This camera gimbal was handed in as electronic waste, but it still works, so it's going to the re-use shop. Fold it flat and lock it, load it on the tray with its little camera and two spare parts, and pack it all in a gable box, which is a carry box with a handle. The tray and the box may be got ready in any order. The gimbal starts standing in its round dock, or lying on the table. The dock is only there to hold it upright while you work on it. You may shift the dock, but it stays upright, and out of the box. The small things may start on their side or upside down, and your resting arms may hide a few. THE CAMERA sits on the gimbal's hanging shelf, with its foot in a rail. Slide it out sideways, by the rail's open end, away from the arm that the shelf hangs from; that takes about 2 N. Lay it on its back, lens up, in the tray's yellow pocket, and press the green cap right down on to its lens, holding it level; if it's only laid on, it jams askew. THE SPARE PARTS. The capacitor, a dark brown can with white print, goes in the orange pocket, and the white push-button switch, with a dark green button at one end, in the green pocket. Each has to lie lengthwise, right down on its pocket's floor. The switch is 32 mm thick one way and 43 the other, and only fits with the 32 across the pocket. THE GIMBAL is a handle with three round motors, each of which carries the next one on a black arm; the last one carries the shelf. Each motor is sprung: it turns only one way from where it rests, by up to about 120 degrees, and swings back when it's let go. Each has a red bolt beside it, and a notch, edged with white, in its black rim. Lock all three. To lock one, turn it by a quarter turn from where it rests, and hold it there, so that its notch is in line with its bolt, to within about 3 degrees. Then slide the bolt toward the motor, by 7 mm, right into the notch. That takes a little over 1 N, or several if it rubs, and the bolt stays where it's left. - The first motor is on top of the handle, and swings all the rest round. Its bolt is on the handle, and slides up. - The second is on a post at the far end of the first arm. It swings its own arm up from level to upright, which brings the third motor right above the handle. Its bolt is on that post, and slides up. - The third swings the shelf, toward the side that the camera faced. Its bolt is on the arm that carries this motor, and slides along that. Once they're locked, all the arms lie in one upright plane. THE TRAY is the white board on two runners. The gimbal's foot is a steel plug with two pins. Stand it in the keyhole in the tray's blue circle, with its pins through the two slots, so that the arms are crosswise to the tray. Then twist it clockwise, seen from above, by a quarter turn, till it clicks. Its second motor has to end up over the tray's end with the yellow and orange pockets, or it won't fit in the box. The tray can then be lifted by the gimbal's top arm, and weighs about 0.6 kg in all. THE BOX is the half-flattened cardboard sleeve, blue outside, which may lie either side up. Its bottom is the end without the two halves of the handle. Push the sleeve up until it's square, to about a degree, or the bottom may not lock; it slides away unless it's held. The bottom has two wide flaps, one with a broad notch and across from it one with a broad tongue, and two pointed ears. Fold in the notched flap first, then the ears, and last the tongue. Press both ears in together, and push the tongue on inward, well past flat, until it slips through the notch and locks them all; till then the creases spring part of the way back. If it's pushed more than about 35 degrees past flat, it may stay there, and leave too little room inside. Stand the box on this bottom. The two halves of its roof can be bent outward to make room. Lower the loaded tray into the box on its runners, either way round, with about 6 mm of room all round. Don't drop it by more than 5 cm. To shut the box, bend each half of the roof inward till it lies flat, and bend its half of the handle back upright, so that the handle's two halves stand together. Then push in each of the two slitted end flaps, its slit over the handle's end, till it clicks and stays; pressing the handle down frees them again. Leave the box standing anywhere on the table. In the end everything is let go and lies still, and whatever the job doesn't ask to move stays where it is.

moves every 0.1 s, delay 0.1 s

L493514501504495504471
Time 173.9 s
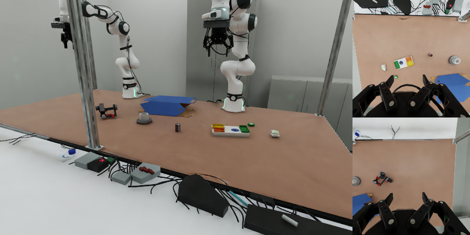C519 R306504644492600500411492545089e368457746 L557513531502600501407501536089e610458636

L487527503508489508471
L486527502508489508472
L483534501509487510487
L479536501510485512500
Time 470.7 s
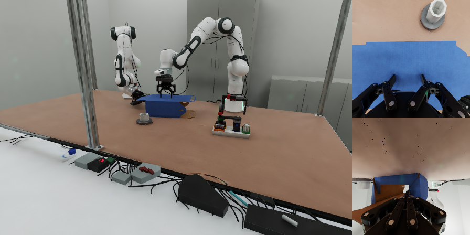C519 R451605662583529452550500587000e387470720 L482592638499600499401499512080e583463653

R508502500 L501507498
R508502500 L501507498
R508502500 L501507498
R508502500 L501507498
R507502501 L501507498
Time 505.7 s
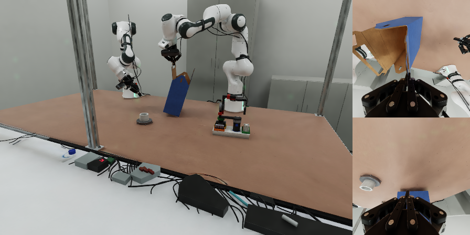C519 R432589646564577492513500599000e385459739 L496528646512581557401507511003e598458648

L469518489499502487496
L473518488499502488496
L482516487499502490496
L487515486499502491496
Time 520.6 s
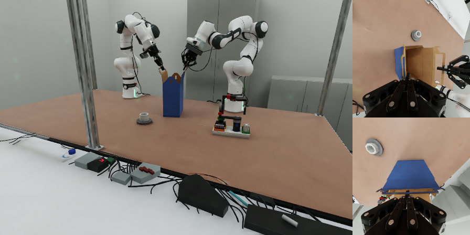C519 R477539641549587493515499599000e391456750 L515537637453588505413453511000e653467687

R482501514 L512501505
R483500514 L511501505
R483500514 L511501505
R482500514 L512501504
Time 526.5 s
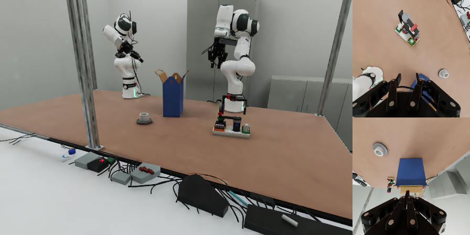C519 R439524646575565489514501599000e381453771 L565530584488599499413489452050e633461689

R500495510 L515514435501479494500
R500495510 L515515436501480494500
R500495510 L516515435501480493500
R500495510 L516516435500480493500
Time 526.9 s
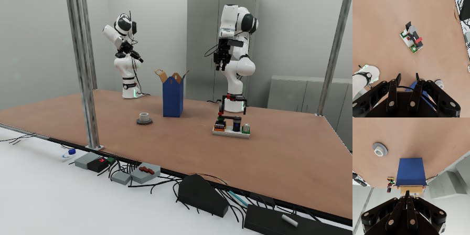C519 R439524646575565489514500599000e381453771 L570533571490599499424492436050e627458681

R500496509 L516516435500480493500
R499497507 L517517435500479493500
R499499504 L518518435501479494500
R500500502 L518518435501480494500
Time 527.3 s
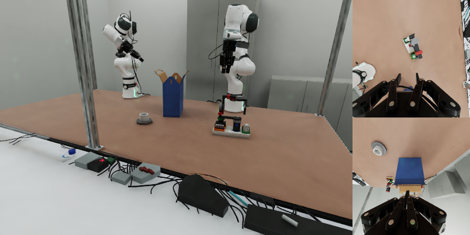C519 R439523648576564490513500599000e381453773 L575535560492600499435495424050e623455672

L517525437501480493500
L515529442500481493500
L512532449500482493500
L509529457500485494500
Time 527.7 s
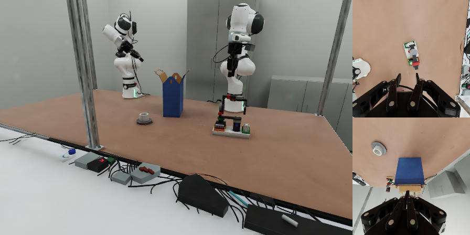C519 R439523649576564490513500599000e381453773 L580538547494600500450497413050e620454661

L507528467499489494500
L505527474499493494500
L504525479498495494500
L503524481498496495500
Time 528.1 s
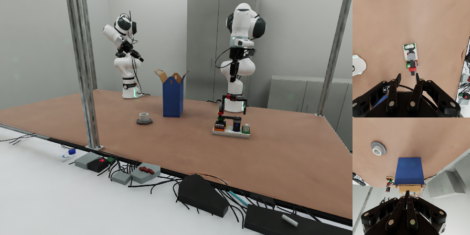C519 R439523649576564490513500599000e381453773 L582545540495600502460499408050e618454653

L503524483498496495500
L504524484498496495500
L504525485498496495500
L504525486498496495500
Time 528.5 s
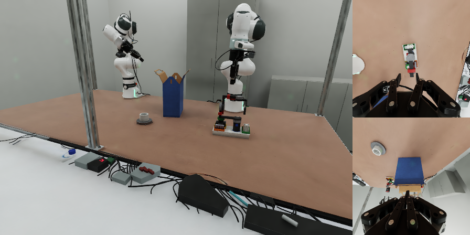C519 R439523649576564490513499599000e380453773 L581547539495600501462499407050e618454652

L504523486498497495500
L504521487498497495500
L504518486498498495500
L504516486498498495500
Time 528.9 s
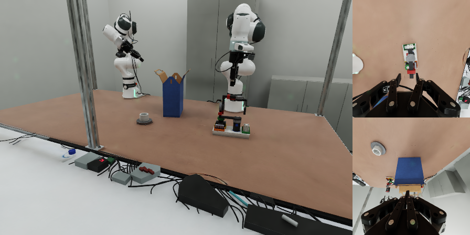C519 R439523649576564490513499599000e380453773 L581550539495600501463500407050e617454651

L504515486498498495500
L504515486498498495500
L504515486498498495500
L504515486498498495500
L503514489499499495500
L500511492500499497500
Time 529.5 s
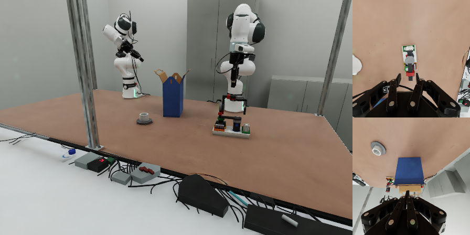C519 R439523649576564490513499599000e380453773 L583552537498600500465499406050e617454650

L498505496
L497500497
L498496497
L498495498
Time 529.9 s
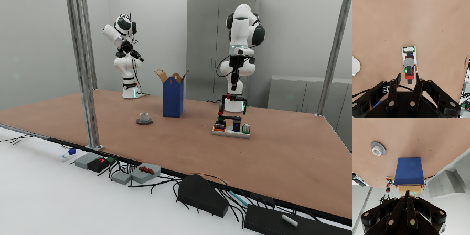C519 R439523649576564490513500599000e380453773 L583555537499600501465500406050e617455648

L498495498
L498495498
L498496498
L498496498
L498496498
L498497498
L499497498
L499497499
L499497499
L499497499
L499497499
L499497499
L499498499
hold
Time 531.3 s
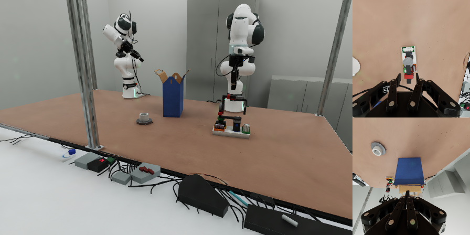C519 R439523649576564490513499599000e380453773 L582554536500600500465500406050e617455648

hold
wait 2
L500512501
L499521501
L499525501
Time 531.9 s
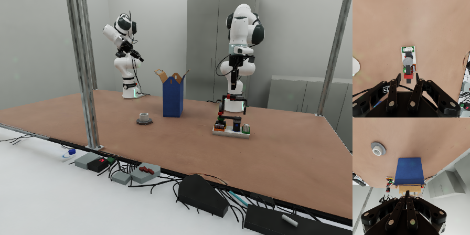C519 R439523649576564490513500599000e380453773 L582554536500600500465500406050e616455647

L499528500
L499526501
L500522501
L501515502
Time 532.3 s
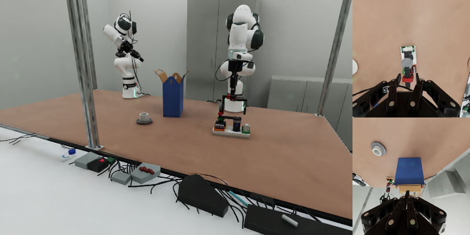C519 R439523649576564490513500599000e380453773 L582561535500600501465501406050e616455644

L501513502
L501511502
L501512502
L501513502
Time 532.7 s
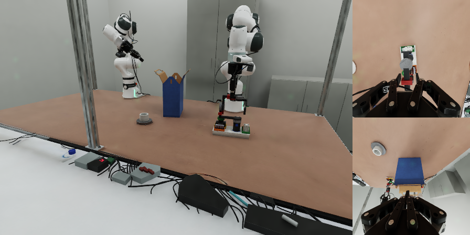C519 R439523649576564490513500599000e380453773 L582564535500600501465501406050e615456643

L501514502
L501513502
L501510502
L501507502
